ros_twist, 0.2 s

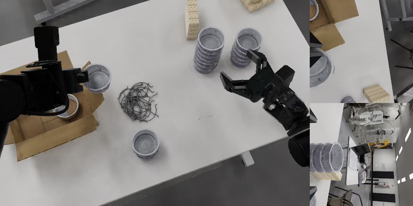R 548 -288 166, 90 42 -11, 42 -91 -1, 95. L 596 111 216, 42 -39 -82, -33 -91 27, 7. Camera 152 48 1105, 34 -10 -94, -28 -96 0

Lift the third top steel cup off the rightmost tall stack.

right_twist: {linear: {x: 0.010, y: -0.136, z: -0.036}, angular: {x: -0.03, y: 0.08, z: -0.23}}
right_gripper: {position: 0.096}
left_twist: {linear: {x: 0.012, y: 0.072, z: 0.001}, angular: {x: 0.00, y: 0.00, z: 0.00}}
left_gripper: {position: 0.000}
